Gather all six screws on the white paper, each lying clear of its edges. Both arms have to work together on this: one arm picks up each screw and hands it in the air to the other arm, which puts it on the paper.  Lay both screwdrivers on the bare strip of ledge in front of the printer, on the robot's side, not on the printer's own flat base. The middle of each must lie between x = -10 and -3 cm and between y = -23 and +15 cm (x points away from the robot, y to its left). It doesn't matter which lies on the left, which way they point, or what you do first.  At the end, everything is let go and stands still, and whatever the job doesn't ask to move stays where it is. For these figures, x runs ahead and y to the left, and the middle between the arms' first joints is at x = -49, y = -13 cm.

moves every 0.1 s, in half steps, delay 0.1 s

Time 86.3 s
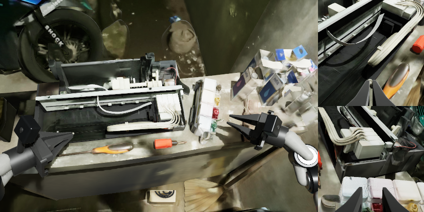C562 R559644317414522545538470587018e596623206 L454641304570538561568493427002e405565211

R542550529482522497500 L439544493514484521500
R536546527484518497500 L445540492512486519500
R527542530484516497500 L447546488509484517500
R527546536484520497500 L443544491514482519500
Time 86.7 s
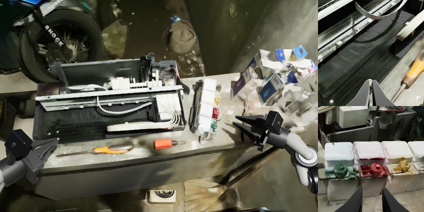C562 R567654322420530553549481585018e596623207 L443649303557541571575508435002e405568210

R523542530486518497500 L449542490511486517500
R516534523484518497500 L455544490509488513500
R514532521482520497500 L449544494509488513500
R511528517486516497500 L449546494507490513500
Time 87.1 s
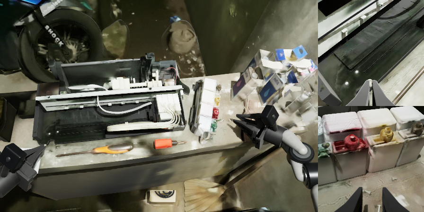C562 R571663327429538559560490579018e595623211 L432658301545541580580522444002e405573211

R505520512490512497500 L459538495507492509500
R505516508490512497500 L470534496506494505500
R502514504492510497500 L473532494504496504500
R496508502494506498500 L480526496
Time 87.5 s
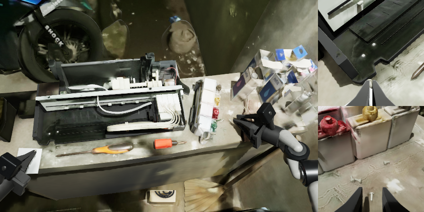C562 R573668329435545561567496574018e594623212 L424665300538540583581529449002e406579211

R498508502496506498500 L486516499
R498508502 L490514499
R496506500500502500500 L494514497
R498508500498502498500 L494516497
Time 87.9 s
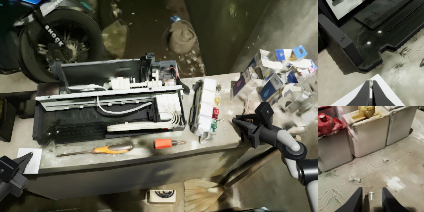C562 R573669329436546562569498572018e594623212 L421669300536539584582530451002e407582212

R500508502 L496514498
R500510500498504498500 L496510498
R502506502 L496510498
R502506502 L496508498
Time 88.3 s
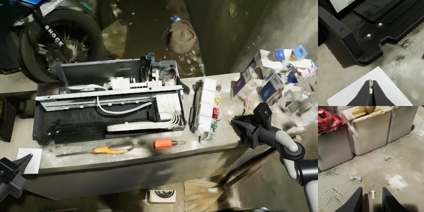C562 R573670329437547562570499572018e594623212 L420671300536539584582530451002e407584212

R500506502 L498508498
R500510500 L502508500
R502508500 L502506500
R502504502
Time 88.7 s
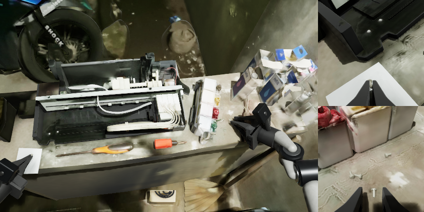C562 R572671329438548562570499571018e594623212 L420672299536540584582530451002e407585212

hold
hold
hold
hold
